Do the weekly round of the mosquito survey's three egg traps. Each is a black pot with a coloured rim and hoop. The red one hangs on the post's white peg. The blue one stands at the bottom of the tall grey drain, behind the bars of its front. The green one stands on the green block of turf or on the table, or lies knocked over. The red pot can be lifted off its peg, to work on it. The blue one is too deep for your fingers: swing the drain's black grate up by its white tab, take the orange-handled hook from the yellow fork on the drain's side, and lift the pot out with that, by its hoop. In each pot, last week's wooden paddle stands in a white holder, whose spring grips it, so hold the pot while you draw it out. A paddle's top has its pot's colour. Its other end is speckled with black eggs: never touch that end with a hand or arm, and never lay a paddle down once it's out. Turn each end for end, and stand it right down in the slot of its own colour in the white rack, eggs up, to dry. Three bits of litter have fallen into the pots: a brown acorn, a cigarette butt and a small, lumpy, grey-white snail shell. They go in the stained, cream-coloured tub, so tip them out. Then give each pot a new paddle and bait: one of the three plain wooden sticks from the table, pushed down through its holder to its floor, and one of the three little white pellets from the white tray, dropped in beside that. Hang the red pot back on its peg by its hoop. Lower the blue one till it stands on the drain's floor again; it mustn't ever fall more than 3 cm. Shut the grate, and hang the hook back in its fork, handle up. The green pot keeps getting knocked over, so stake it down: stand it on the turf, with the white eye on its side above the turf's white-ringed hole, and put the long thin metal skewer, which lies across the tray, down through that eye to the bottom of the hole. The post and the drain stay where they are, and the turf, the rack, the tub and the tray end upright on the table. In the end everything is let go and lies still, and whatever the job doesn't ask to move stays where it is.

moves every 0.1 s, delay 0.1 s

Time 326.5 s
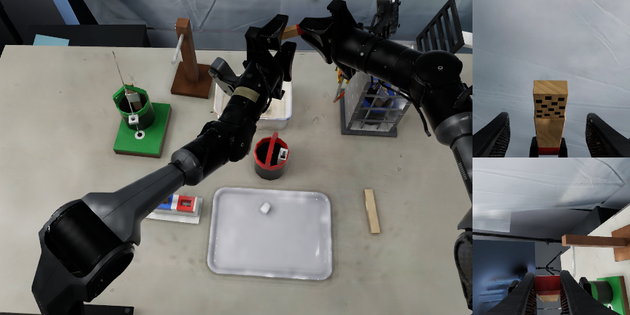C564 R528632374432526568532595496018 L521632376547488587471404502058

L500502501
L500502501
L500502501
L500502501
L500502501
L500502500
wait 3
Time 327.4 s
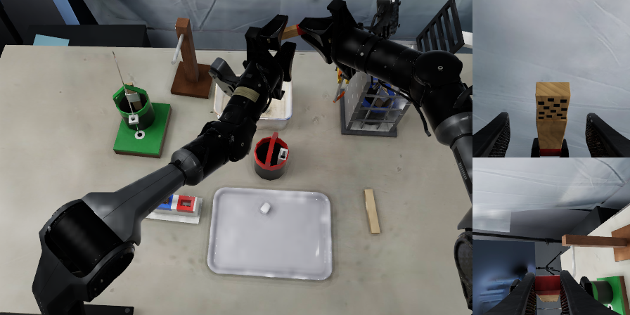C564 R528632374432526568532595496018 L521632376547488588471404502058

L500501500500500500460
L500501500500500500460
L500501500500500500460
L500501500500500500475
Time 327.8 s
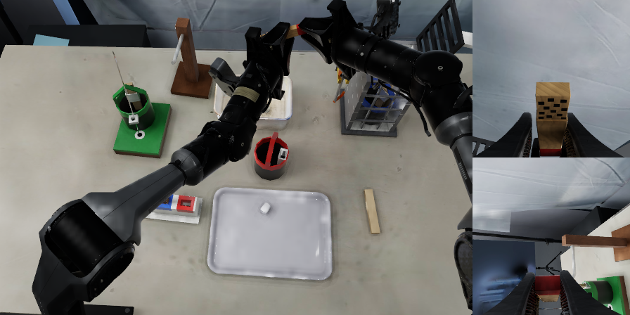C564 R528633374432526568532595496018 L521632376547488588471404502017

L500502500500500501484
L500502500500500501484
R500499500500500500514 L500501500500500501484
R500499500500500500514
R500499500500500500511
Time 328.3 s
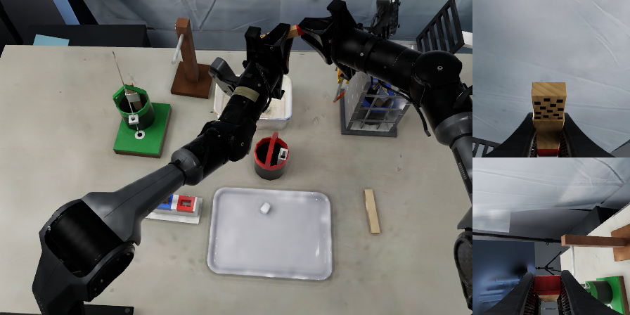C564 R528633374432526568532595496024 L521632376547488588471404502017

hold
hold
hold
hold
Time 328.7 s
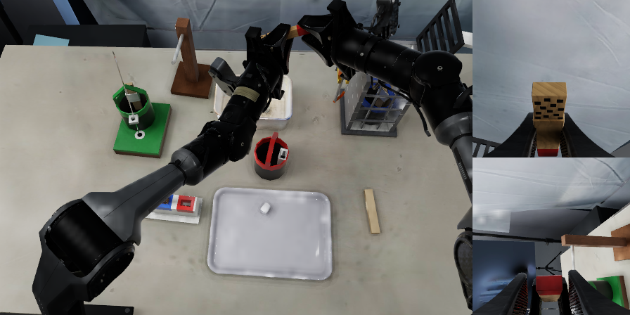C564 R528633374432526568531595496030 L521632376547488588471404502017

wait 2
R510497491
R520494482501500499500
R526504473502502494500 L496506492500498507490
R528513469504504490500 L493510485501496514490
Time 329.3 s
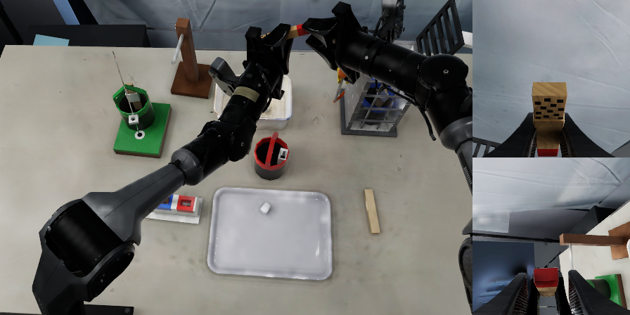C564 R532633370433527569533594495030 L521633376547489588474403502017

R528533463505505484500 L487515474503494524490
R530548461506506479500 L483514465504493529490
R533557460505507475500 L479515461505494534490
R534560460505507474500 L476516460505494536490
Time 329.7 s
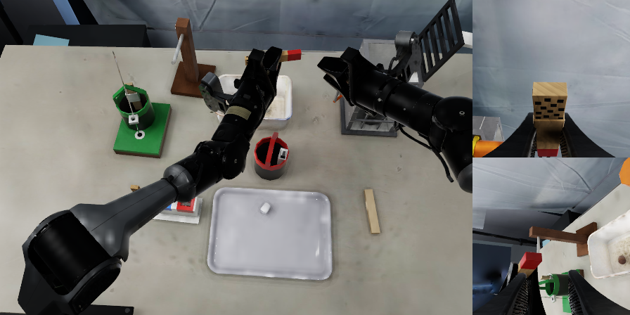C564 R539644358441536572549587497030 L516641369544500590501400500017

R533560460504505473500 L472520460504495537490
R532561460502503472500 L469523460503495538490
R531561460500501471500 L466526460502497539490
R531562460499500471500 L464528459501498540490
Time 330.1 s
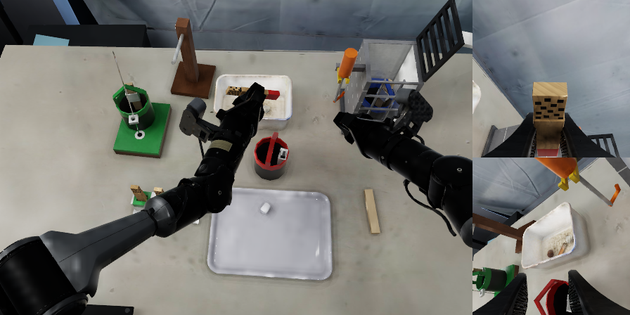C564 R551667342460553575576565495030 L505651354536517592549413497017

R532562459497498470500 L461531458500500541490
R533562458495497469500 L459533458499502542490
R535559457494495468500 L456535457497503543490
R536557455492494467500 L454537457496505543490
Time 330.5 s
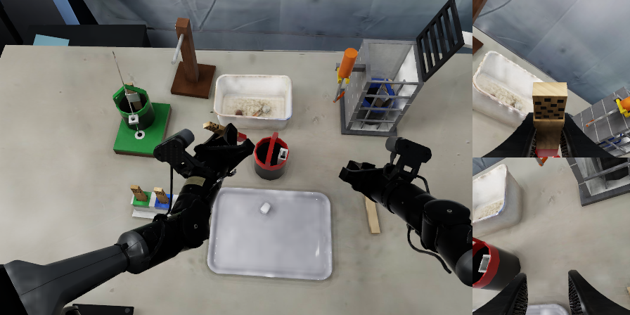C564 R562687328478569569593536495030 L491663340527533591584446494017

R535549457492493470500 L454536458495506541490
R533543459491493472500 L454536460494507539490
R525530469494494480500 L462532468495506531490
R517519478496495486500 L470528476496505524490
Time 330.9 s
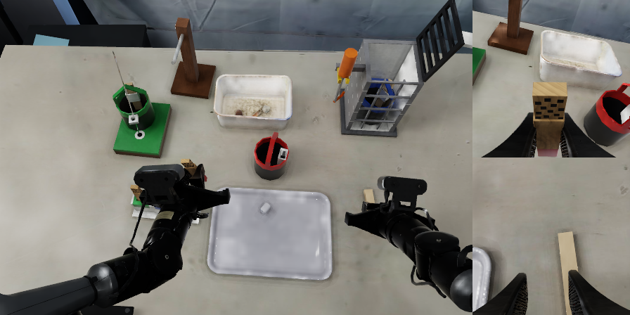C564 R572701314495580560600507499030 L476677327516548586599489488017

R510510488498497492500 L482525486498503514490
R506506493499498495500 L491524492499501507490
R504504495499499497500 L497520497
R503504495 L500517499
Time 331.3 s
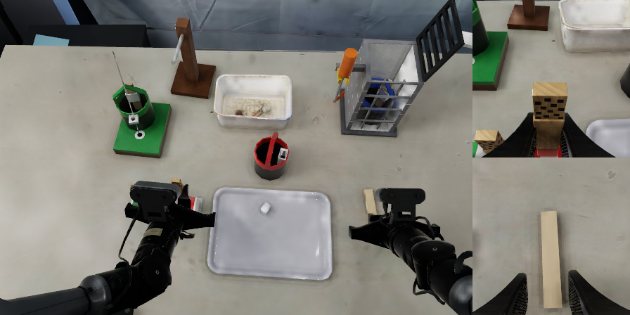C564 R574703312498581559600500502030 L471684324512552585599501485017

R503505495 L501509501
R503505495 L501503501
R503505495
R503506495
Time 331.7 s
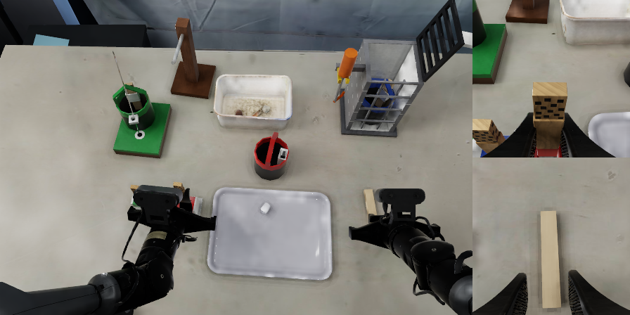C564 R574703312498581559600500503030 L471688324512552585599502485017

R503506495
R503506495
R503506495
R502507495
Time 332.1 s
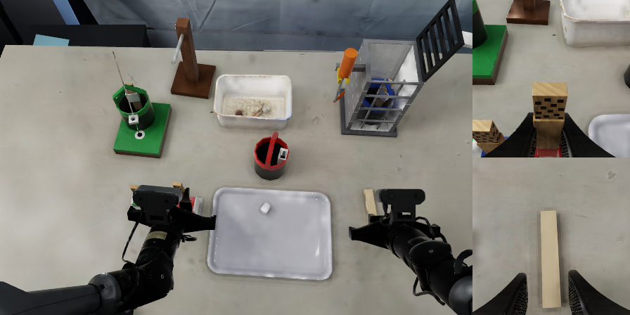C564 R574703312498581559600500503030 L471688324512551585599501486017

R502508495
R502508495
R503507496
R503507496
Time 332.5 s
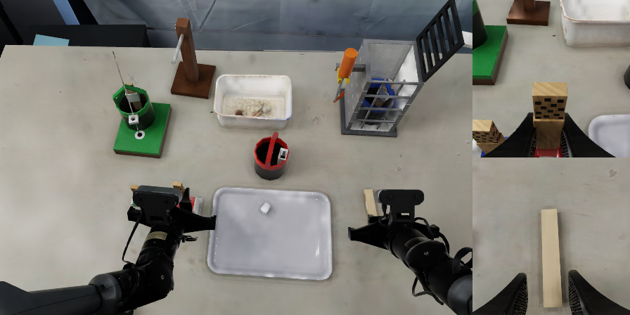C564 R573703312498581559600500503030 L471687324512551585599501486017

R503507496
R503507496
R503508495
R504509495
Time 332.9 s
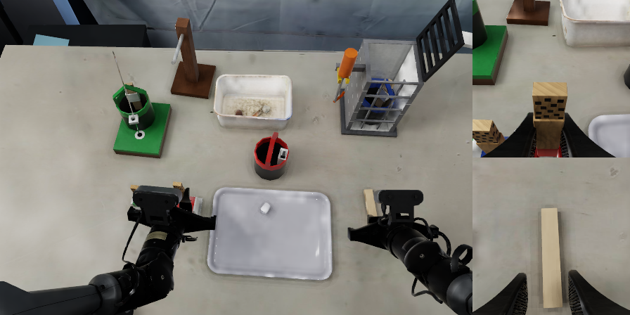C564 R573704312498581559600500503030 L471688324512551585599501486017

R504508495
R503507496
R503505496
R503505496
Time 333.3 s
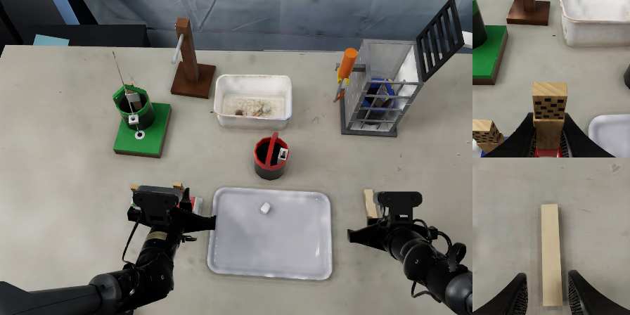C564 R573705311498581559600500503030 L471688324512551585599501486017

R503505496
R504504497
R504504497
R504504497
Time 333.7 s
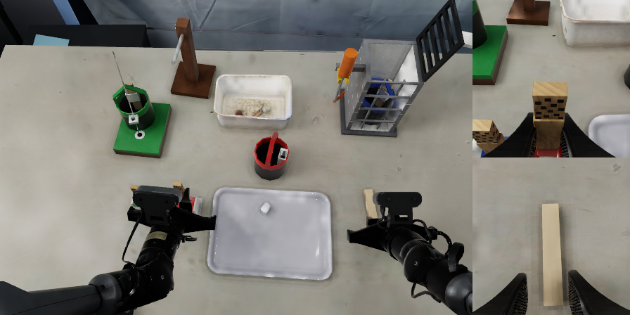C564 R573705311498581559600500504030 L471688324512551585599501486017

R504504496
R504504496
R504504496
R504504497
R504504497
R504504497
R504504497
R504504497
R504503497
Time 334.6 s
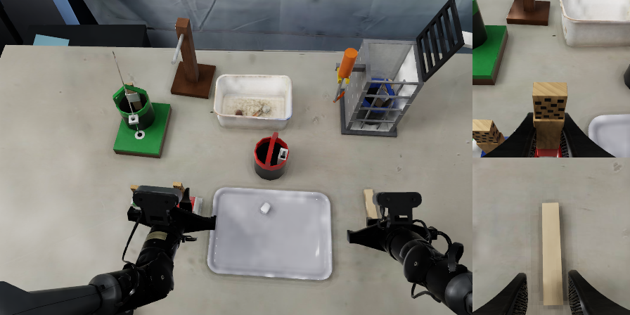C564 R573706311498581558600500504030 L471688324512551585599501486017

R503503497
R503503497
R503502498
R503502498
R504504498 L501503500
R504506498499501499500 L501505500500501499490
R504507498 L501504500
R503507498
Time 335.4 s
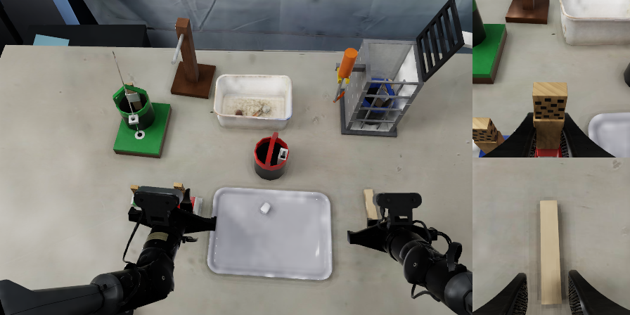C564 R574707311499582558600499504030 L471689323513551585599501484017

R503508499
R502510499
R501512499
R501512498
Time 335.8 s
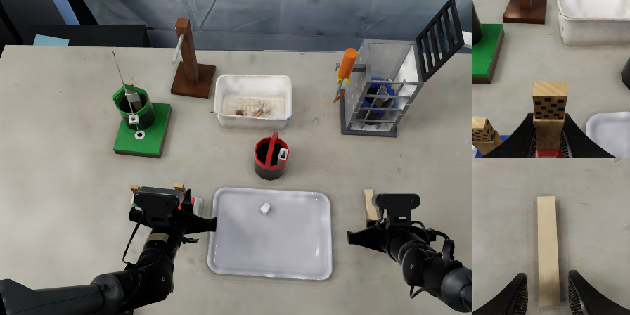C564 R574709311499582557600499503030 L472689323513551585599500484017

R500512498
R500512498
R500509498
R500505498
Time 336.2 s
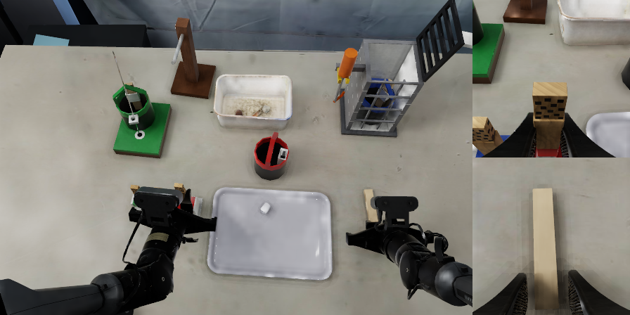C564 R575712311500582557600499502030 L472689324513551585599500485017

R500503498
R500502497
R500502497500500500470
R500502497500500500470
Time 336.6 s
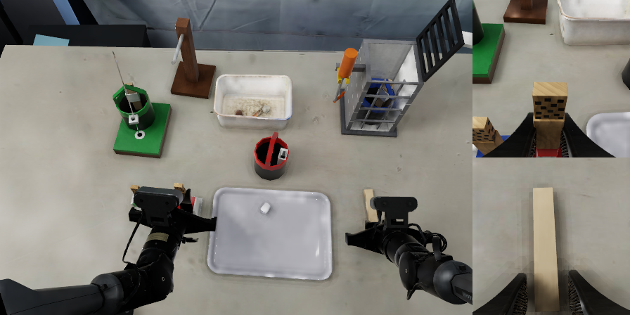C564 R574713311500582558600499502023 L472689324513551585599500485017

R500502497500500500484
R500502497500500500485
R500502497500500500485
R500502497
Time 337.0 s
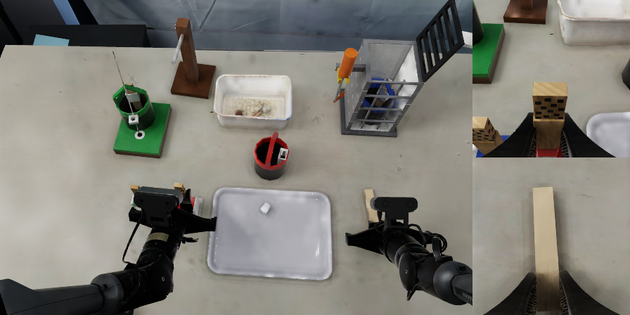C564 R575713311500581558600499502017 L472689324513551585599500485017

R500502497
R500502497
R500502497
R500502498
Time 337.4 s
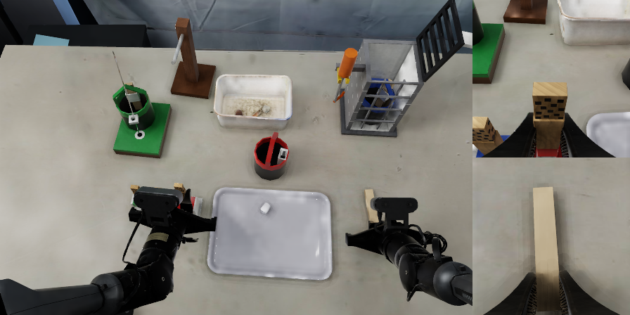C564 R574713311500581559600499502017 L472689324513551585599500485017

R500502498
R500502498
R500502498
R500502498
R500502498
R500502498
R500502498
R500502498
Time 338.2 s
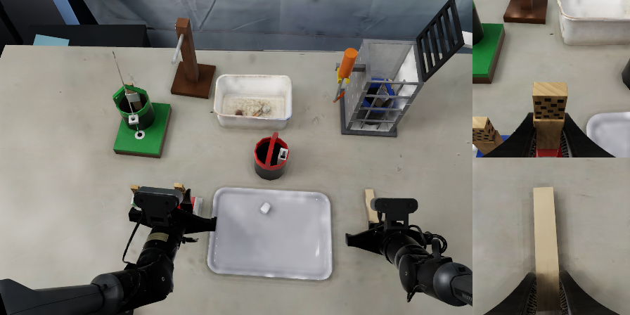C564 R574713311500581559600499502017 L472689324513551585599500485017

R500501498
hold
R500494498 L500502500
R500487498 L500504500
R501486499 L500506500
R500484504 L500506501
R499484508 L500506501
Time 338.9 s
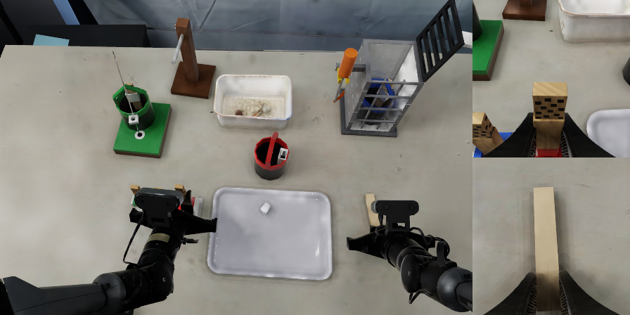C564 R574712308500583555600498503017 L472690324513551585599500484017

R499483510503502501490 L500507500
R496481512503503504490 L500504500
R493479513503504507490
R482475521501511517490
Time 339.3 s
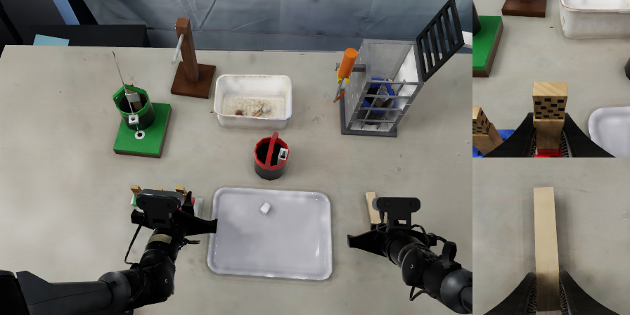C564 R574709309499583555600501501017 L472692324513552585599500485017

R473471529499517525490
R467466535495525533490
R463464536492528537490
R463464533488530538490
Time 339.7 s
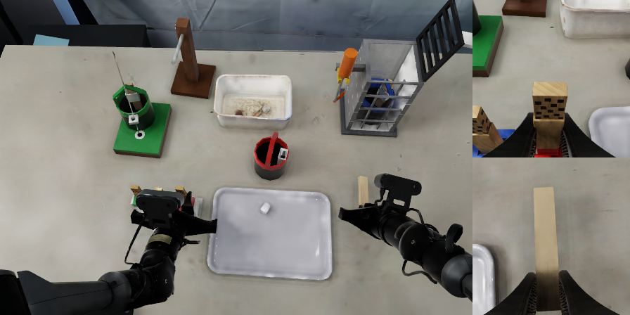C564 R564702318486584553593530478017 L471692324513552585599500485017

R464463531486530538490
R465462529483530538490
R466462528481529537490
R465462525479528536490
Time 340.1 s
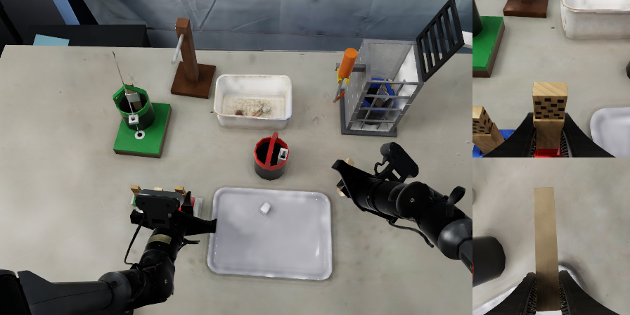C564 R551693327469583546562555443017 L471692324513551585599500485017

R466462524477528535490
R465462522475527535490
R465461521474525535490
R465460520472523534490
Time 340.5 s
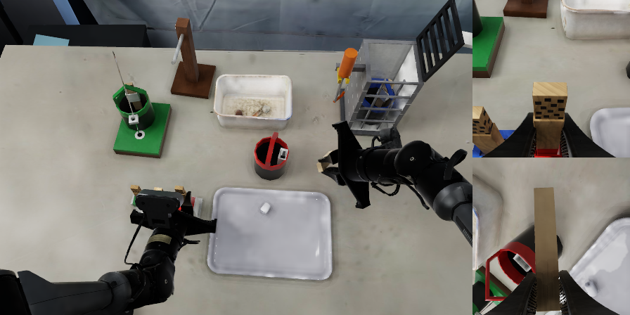C564 R539684334451579537519550416017 L471692324513551585599500485017

R465459520471522534490
R468460518472519531490
R471461516474516529490
R477466512480511523490
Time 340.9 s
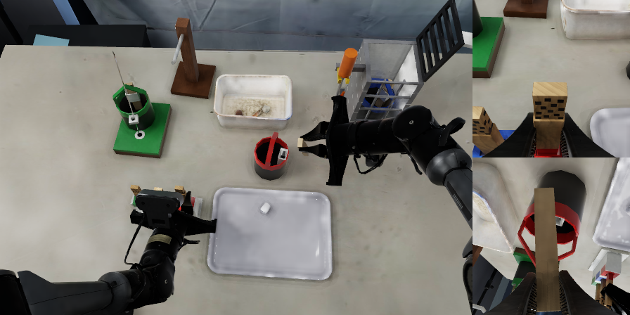C564 R528674340433570526484521404016 L471692324513551585599500485017

R482471510484508519490
R488481507489505514490
R492489506492504511490
R496498505497502508490
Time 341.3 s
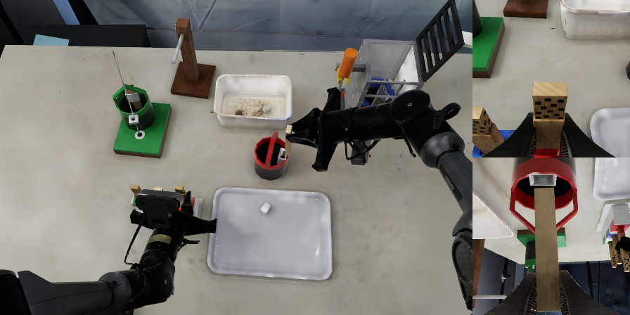C564 R523672342425563521474502403016 L471692324513551585599500485017

R498504504500501506490
R500501503502501504490
R501496503502501503490
R502491505503501502490
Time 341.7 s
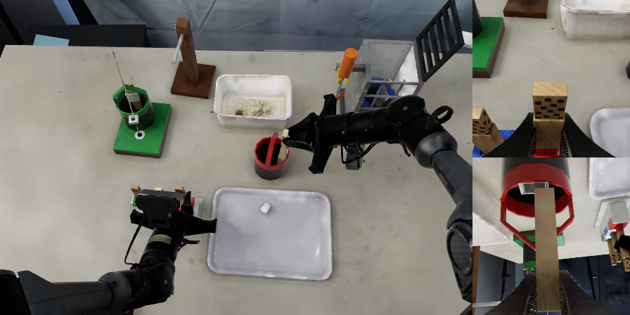C564 R522675342423561519474498403016 L471692324513551585599500485017

R502489505503501502490
R501489505503501502490
R501489505503501502490
R502489505503501502490
R501489505503501502490
R502488505503501502490
R501488505503501502490
R501488505503501502490
R502488505503501502490
R501488505503501502490
R501488505503501502490 L500507500
R502488505503501502490 L500513500
R502488505503501502490 L500516500
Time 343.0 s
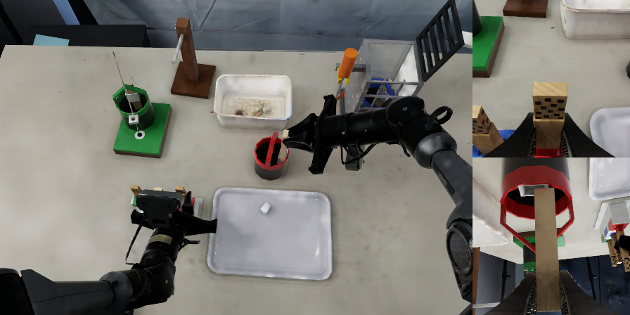C564 R522675342423561519474498403016 L472694324513551585599501485017

R501488505503501502490 L499516500
R501488505503501502490 L499511500
R501488505503501502490 L499505500
R502488505503501502490 L499502500
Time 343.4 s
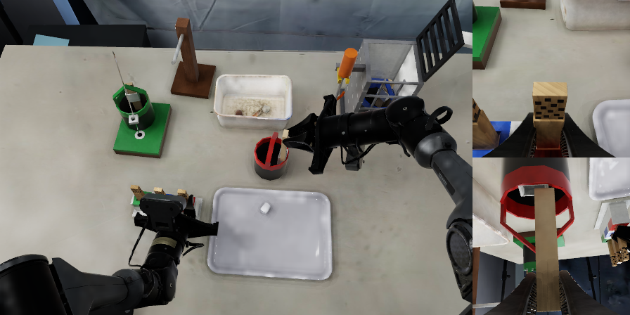C564 R522675342423561519474498403016 L472698324513551585599500485017

R502488505503501502490 L498501499
R501489505503501502490 L498501499
R501489505503501502490 L498500500
R501489505503501502490 L499500500
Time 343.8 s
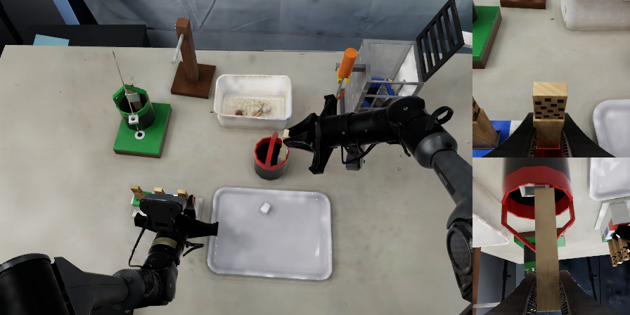C564 R522675342423561520474498404017 L472698324513551585599500485017

R501489504503501502490 L498501500
R501489504503501502490 L498501500
R501489504503501502490 L498500500
R501490504503501502490 L498501500
R501490504503501502490 L498501500
R501491504503500501490
R501491503
R501491503
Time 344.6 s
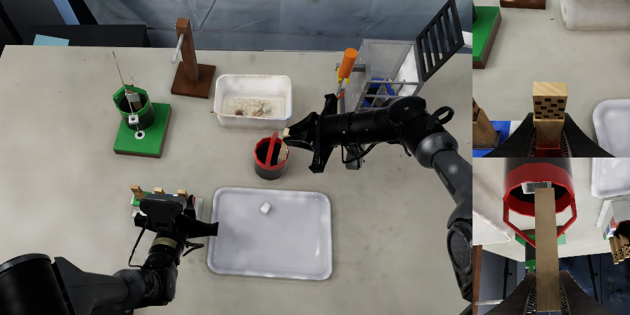C564 R522675343423560520473498404017 L472698324513551585599500485017

R501492503
R500492503
R500492502
R501492502
R501492503
R500492502
R500492502
R501492502
R501492503 L500500500500500500514
R500492503 L500500500500500500514
R501492502 L500500500500500500511
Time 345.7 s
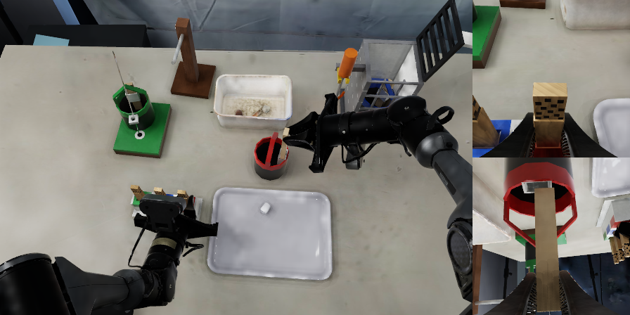C564 R522675343423560520473498404017 L472698324513551585599500484029

R501492502
R500492502
R500492502
R501492502
R501492502
R500492502
R500492502 L499495491
R501492502 L498490482
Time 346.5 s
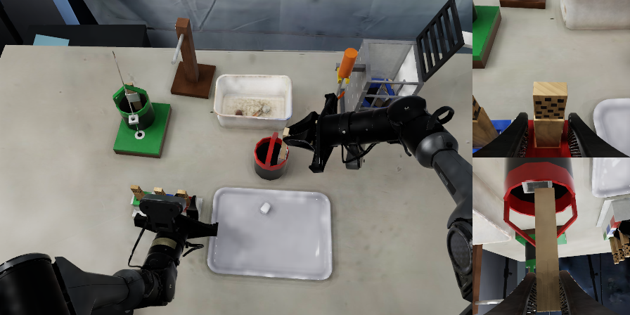C564 R522675343423560520473498404017 L472698323513551585599501484030

R501492502 L501488474498502500514
R500492502 L503489471495504500514
R500492502 L520498466488515500507
R501492502 L536507461482525500500
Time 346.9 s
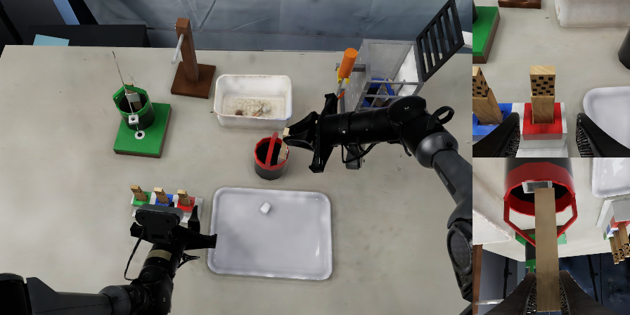C564 R522675343423560520473498404017 L473694315517554582598499480043

R501492502 L551506456481535499500
R500492502 L560500454482540498500
R501492502 L564489460486540497500
R501492502 L564482466490539497500
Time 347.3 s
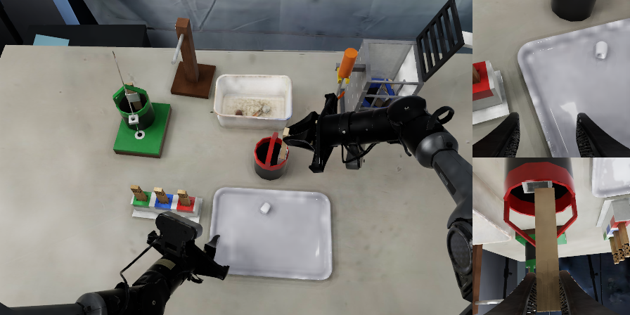C564 R522675343423560520473498404017 L489697300544569557583491445043

R501492502 L559478478494536499500
R500492502 L554477486496534501500
R500492502 L544483498497529505500
R500492502 L535489506497525507500
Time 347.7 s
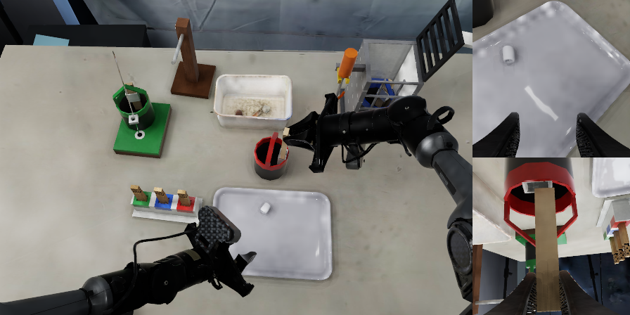C564 R522675343423560520473498404017 L507691295561572533559487420043

R500493502 L523496519497520511500
R500493502 L515500528497518514500
R500493502 L501505540498514519500
R500493502 L490509548498511522500
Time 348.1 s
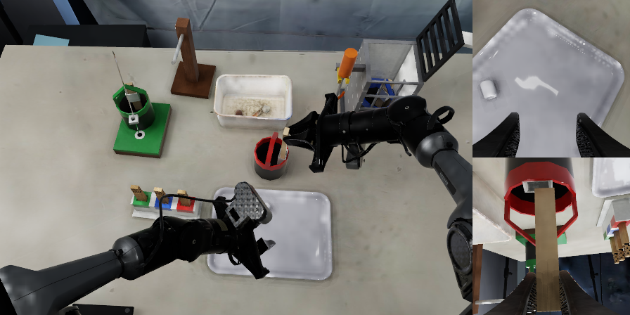C564 R522675343423560520473498404017 L514691304555581519543492410043

R500493502 L484512543498506520500
R500494501 L484512535498503516500
R500495501 L493514521499502509500
R500497500 L501516512499501504500
